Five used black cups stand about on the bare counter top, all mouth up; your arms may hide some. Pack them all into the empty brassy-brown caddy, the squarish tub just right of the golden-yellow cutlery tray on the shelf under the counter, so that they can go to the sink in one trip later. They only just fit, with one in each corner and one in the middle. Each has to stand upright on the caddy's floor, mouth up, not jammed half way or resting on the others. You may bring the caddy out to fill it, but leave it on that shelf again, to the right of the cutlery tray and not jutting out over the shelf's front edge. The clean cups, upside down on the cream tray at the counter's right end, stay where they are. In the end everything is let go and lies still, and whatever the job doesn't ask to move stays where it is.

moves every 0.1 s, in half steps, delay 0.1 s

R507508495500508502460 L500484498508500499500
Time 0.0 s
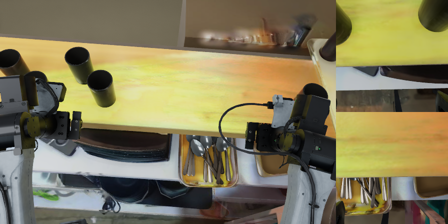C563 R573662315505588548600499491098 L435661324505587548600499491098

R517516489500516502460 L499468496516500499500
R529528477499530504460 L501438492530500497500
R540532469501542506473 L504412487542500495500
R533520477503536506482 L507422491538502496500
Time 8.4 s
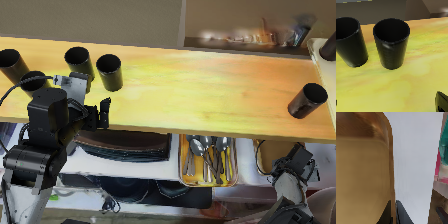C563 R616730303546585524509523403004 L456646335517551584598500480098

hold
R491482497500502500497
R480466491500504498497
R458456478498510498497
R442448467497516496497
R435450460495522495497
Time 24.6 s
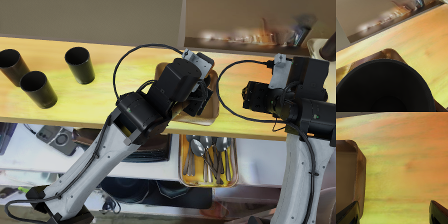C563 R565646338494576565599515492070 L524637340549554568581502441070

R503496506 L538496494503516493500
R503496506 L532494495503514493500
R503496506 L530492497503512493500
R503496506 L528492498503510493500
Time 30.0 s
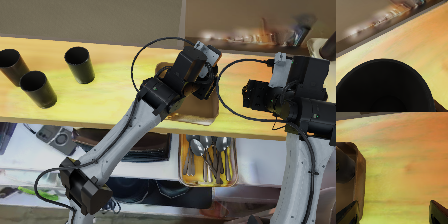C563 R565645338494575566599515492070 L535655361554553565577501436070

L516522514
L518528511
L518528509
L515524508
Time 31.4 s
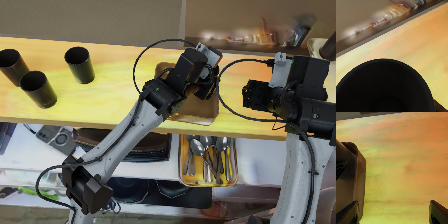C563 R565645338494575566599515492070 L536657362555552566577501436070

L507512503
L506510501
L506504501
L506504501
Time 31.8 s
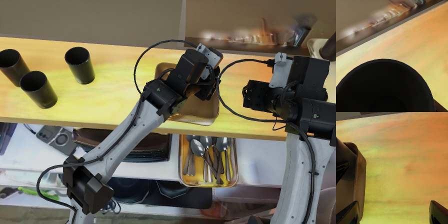C563 R565645338494575566599515492070 L537658362555552565576500435070

L504506501
L504506501
L505504503
L504506501
L504506501
L504504501
L504504501
L504504501
L504504501500502500514
L504504501500502498514
L504504501500502500509
L502508500
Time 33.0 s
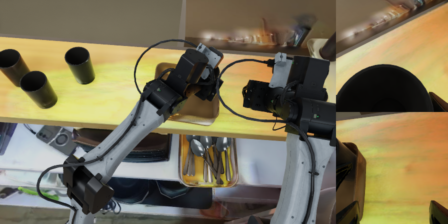C563 R565645338494575566599515492070 L537657362556551565576500435083

L502510500
L502510500
L490492487
L480476475
L456444454498500502500
L432410432498498500500
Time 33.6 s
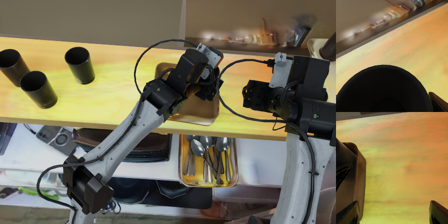C563 R565645338494575566599515492070 L537658362555552565576500435083

L409404436502488498500
L395410450504480497500
L389440467502472498500
L385486488496464503500
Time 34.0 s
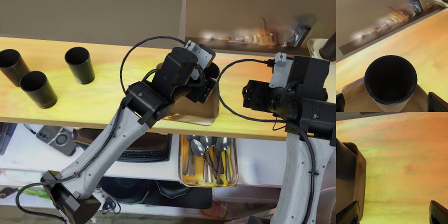C563 R565645338494575566599515492070 L527644354555549568578500437083

L384516498493460505500
L389518502493458505500
L389506500496458503500
L386494498500456500500
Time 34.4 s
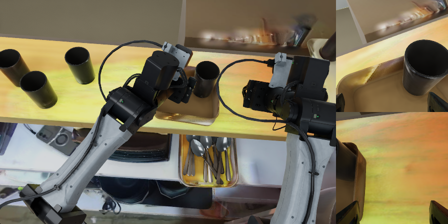C563 R565645338494575566599515492070 L512646354541552575587501451083

L386490496500458498500
L384490498500456498500
L384494498500456500500
L386500494498458500500
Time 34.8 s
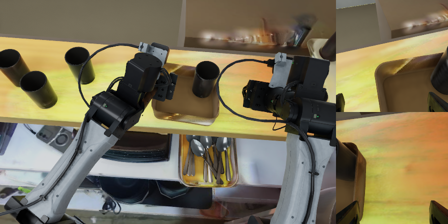C563 R565645338494575566599515492070 L498645355527551582595500469083

L385504492498458500500
L385502492498458500500
L387500492498458500500
L387500490498458502500
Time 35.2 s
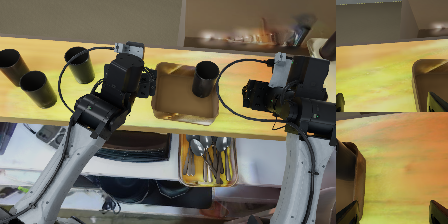C563 R565645338494575566599515492070 L482645357511551585599500487083

L387502488498458502500
L389504487496458503500
L395504486498460500500
L404504485498464500500
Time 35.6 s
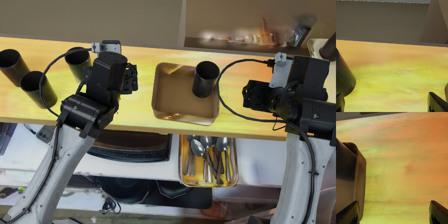C563 R565645338494575566599515492070 L468645358495551586600500506083

L416504481498468502500
L428500481498472502500
L438500481498476502500
L452500481498482502500
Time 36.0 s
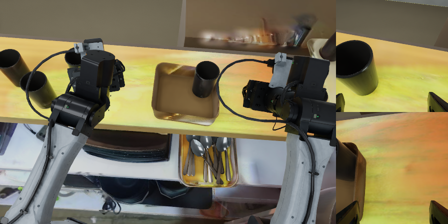C563 R565645338494575566599515492070 L457646359483551585598500520083

L458500480498484500500
L462502480496486501500
L460502478496486501500
L460500478496486503500
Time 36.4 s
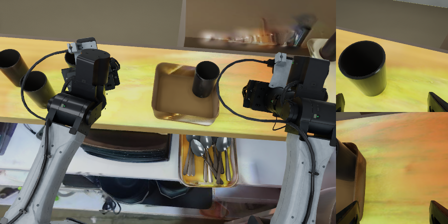C563 R565645338494575566599515492070 L454646359479551584597499524083

L460500480498486502500
L460498480498484502500
L466498479498486502500
L473498480498488502500
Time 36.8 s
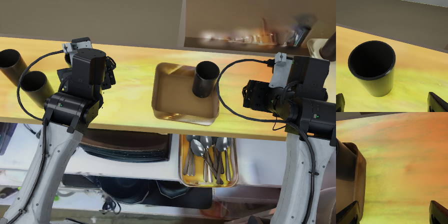C563 R565645338494575566599515492070 L450646359476551583596500528083

L476498479498492502500
L478498479498492502500
L478498479498492502500
L480498479498492502500
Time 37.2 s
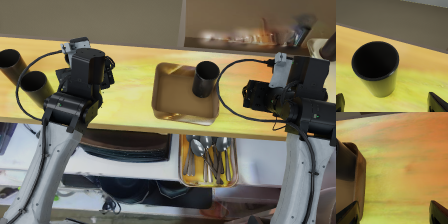C563 R565645338494575566599515492070 L449646359475551582596500529083

L481498481498492502500
L480500479498494500500
L483500480498494500500
L483500480498494500500
L485498480498494500500
L485498480498494500500
L483498480498494500500
L483498480498494500500
L485498480498494502500
L485498480498494502500
L478508489498494500516
L473520498498494500516
L467538519498494500508
L467544534
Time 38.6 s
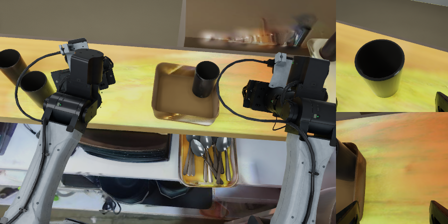C563 R565645338494575566599515492070 L447649360473552581595500531098

L475536536
L482532541
L486528541
L486522537
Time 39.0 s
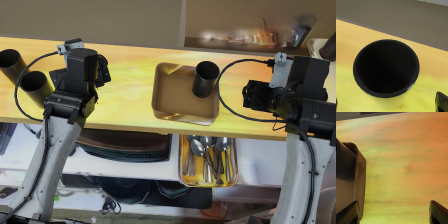C563 R565645338494575566599515492070 L443655365472552581594500533098

L487520530
L490518524
L491514518
L490512514
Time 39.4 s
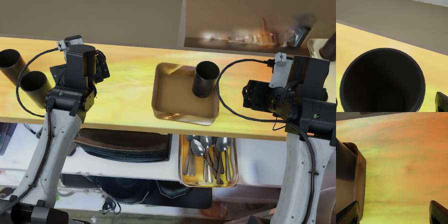C563 R565645338494575566599515492070 L442657371472551581595499533098

L490510512
L490512514
L490512514
L490512512
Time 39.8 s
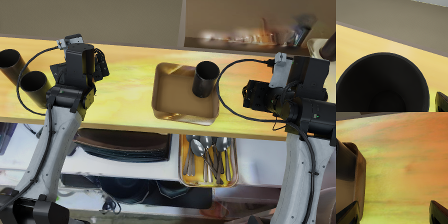C563 R565645338494575566599515492070 L441659373473551581595499532098

L491506507
L492502501
L494500499
L494500499
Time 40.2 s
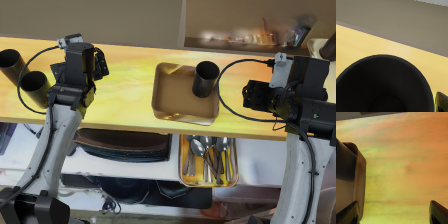C563 R565645338494575566599515492070 L441660374473551581595499532098

L494500499
L493500497
L493500497
L493500497
L493500497
L493500497
L494500499
L496500499
hold
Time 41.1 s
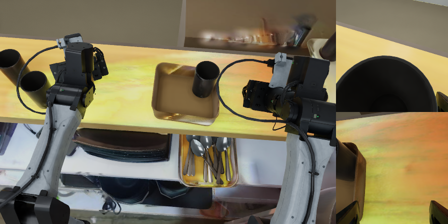C563 R565645338494575566599515492070 L440660374472551581595500532098

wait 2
L500500498498498500495
L500500498498498500495
L500500498500498500490
L500498498500498500490
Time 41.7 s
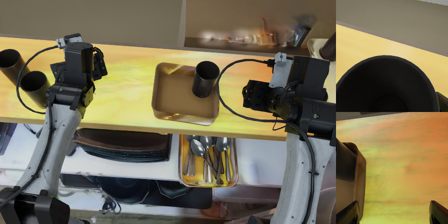C563 R565645338494575566599515492070 L440660374472552581595500532092

L500498498500498500490
L500498498500498500490
L500500498500498500490
L500498498500498500490
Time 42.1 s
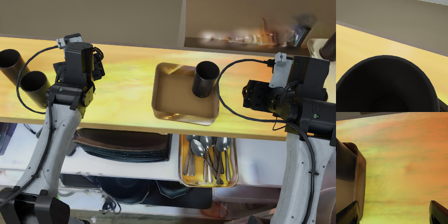C563 R565645338494575566599515492070 L440660374472552581595500532077

L500498498500498500490
L500498498500498502490
L500498498500498502490
L500498498500498500495
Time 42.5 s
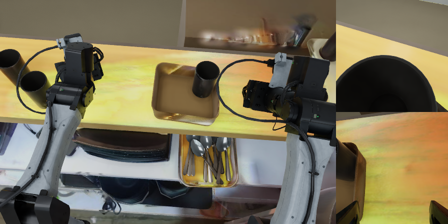C563 R565645338494575566599515492070 L440660374472552581595500532070

L500498498500498500495
L500476498500502500495
L501452496500506502505
L507408493502516500500
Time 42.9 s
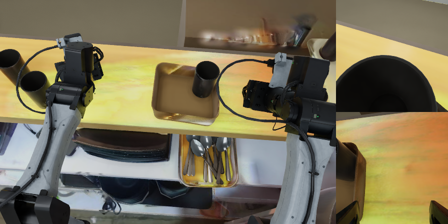C563 R565645338494575566599515492070 L440659374472552581595500532070

L512378488502522500500
L546386472500534500500
L582416455494544503500
L599476448488544504500
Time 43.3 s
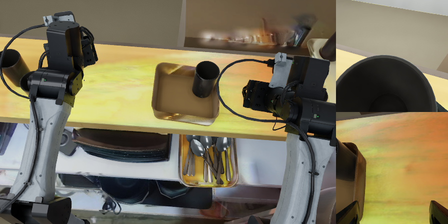C563 R565645338494575566599515492070 L442638373481547586597498523070

L607506448486542504500
L601512449490538502500
L568502457496526501500
L564490455502524500500
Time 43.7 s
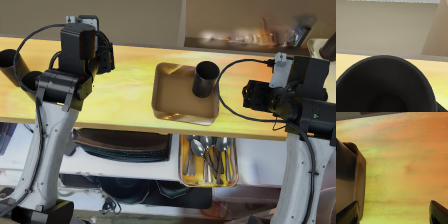C563 R565645338494575566599515492070 L458638368498553585600501502070

L567484453504524499500
L583486448504528499500
L564486459504524497500
L562488460504522497500
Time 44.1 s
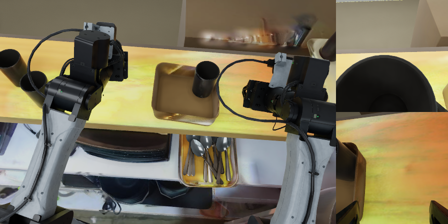C563 R565645338494575566599515492070 L469638362508553584599501490070

L566490459504524497500
L582490453504528499500
L564488459504524499500
L562484460506522497500
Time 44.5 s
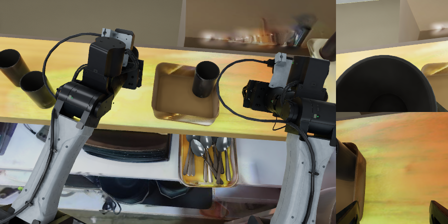C563 R565645338494575566599515492070 L480639358519554582597501478070

L564486457506524497500
L577486451506526497500
L562484458506522497500
L559482462505522495500
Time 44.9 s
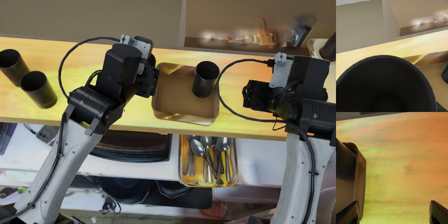C563 R565645338494575566599515492070 L491639353528554579594501466070

L553482467505520495500
L555482467505520495500
L556480469506520497500
L549480474505518495500
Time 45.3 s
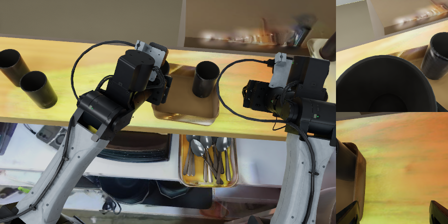C563 R565645338494575566599515492070 L499639348536554576590501457070

L532482485505512495500
L528486487506510497500
L529486489506510497500
L530486487506510497500
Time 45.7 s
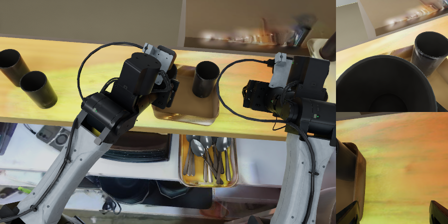C563 R565645338494575566599515492070 L503638346540554574588501452070

L531486489505510495500
L529484489505508495500
L529482491505508495500
L527482492505508495500
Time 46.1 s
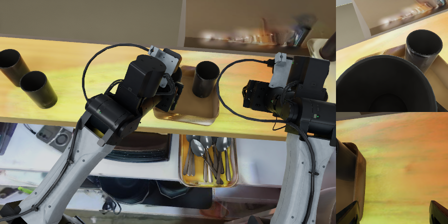C563 R565645338494575566599515492070 L506639344542554573586501450070

L521482495505506495500
L515484496505506495500
L514482496505504495500
L514482496505504495500
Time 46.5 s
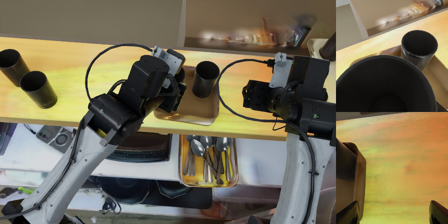C563 R565645338494575566599515492070 L508639344543554572586501448070

L512482496505504495500
L512484496505504495500
L512484496505504495500
L512484496505504495500
L512484496505504495500
L512484496505504495500
L512484496505504495500
L508484497503502495500
L504488499
L500490500
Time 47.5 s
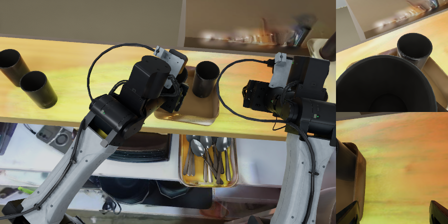C563 R565645338494575566599515492070 L509638343545553572585501447070

L500494500
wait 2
L505504517
L510510537
L516522562
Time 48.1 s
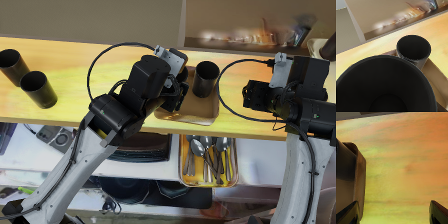C563 R565645338494575566599515492070 L510637344546552572584500446070

L519534578
L515536581
L503544572
L494546562
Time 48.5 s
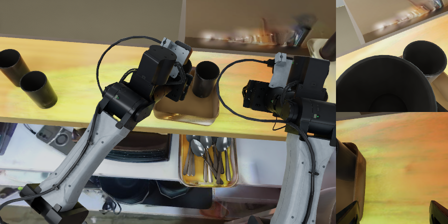C563 R565645338494575566599515492070 L514643354545553571585500447070

L486548555
L488542540
L489538532
L490538526
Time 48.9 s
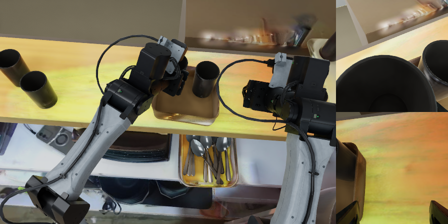C563 R565645338494575566599515492070 L512650362545552572585500447070

L485544523
L483536519
L484524517
L486516512
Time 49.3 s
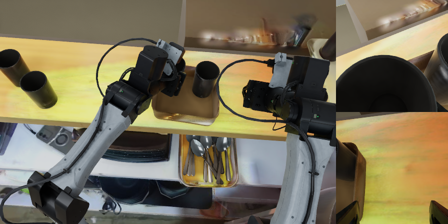C563 R565645338494575566599515492070 L511656365546553572584500446070

L487512508
L487514506
L485516506
L483520507
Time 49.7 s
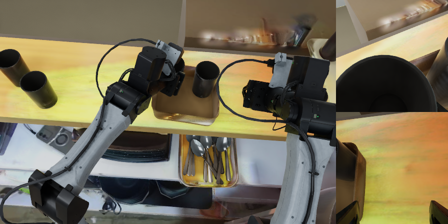C563 R565645338494575566599515492070 L511658366546552572584500446070

L483516505
L486506502
L486506500
L484506499
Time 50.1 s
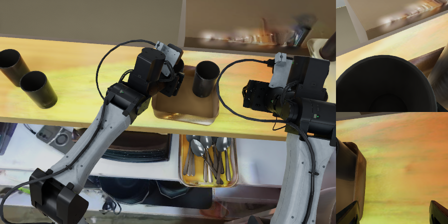C563 R565645338494575566599515492070 L511660367547552572584500446070

L484506499
L484506499
L484506499
L484506499
L486506498
L488506498
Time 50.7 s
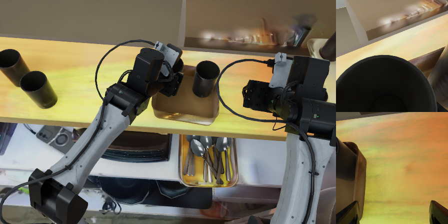C563 R565645338494575566599515492070 L510659367547551572584500446070

L493506497
L495506497
L493506497
L495506497
L493506497
L493506497
L493506497
L495506497
L495506497
L495506497
L495506497498500502514
L495506497498500502514
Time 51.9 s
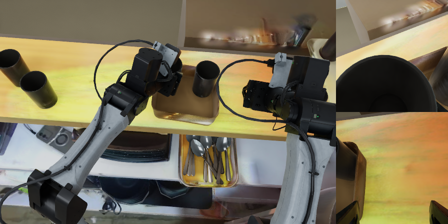C563 R565645338494575566599515492070 L509660367547551572584500446072

L495506497498500502510
L497502496
L499500496
L499500496
